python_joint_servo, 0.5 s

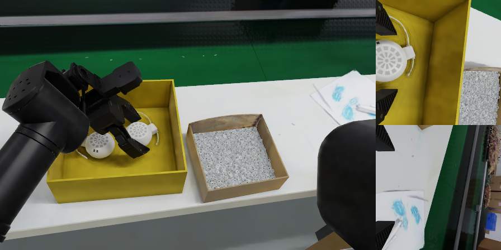R joints 27 -21 -49 -134 -10 51 61, 379 -437 132, 76 33 -57, 40 -92 0, 108. L joints -34 42 -37 -98 -5 39 -74, 468 140 25, 6 -52 -85, -99 -11 0, 87. Camera 34 185 712, 54 -20 -82, -18 -98 12
right.servo_j([0.469, -0.359, -0.848, -2.345, -0.177, 0.893, 1.063])
right.gripper.move(0.108)
left.servo_j([-0.600, 0.738, -0.651, -1.717, -0.079, 0.676, -1.297])
left.gripper.move(0.087)

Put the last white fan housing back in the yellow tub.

left.servo_j([-0.753, 0.793, -0.619, -1.898, -0.062, 0.902, -1.465])
left.gripper.move(0.088)
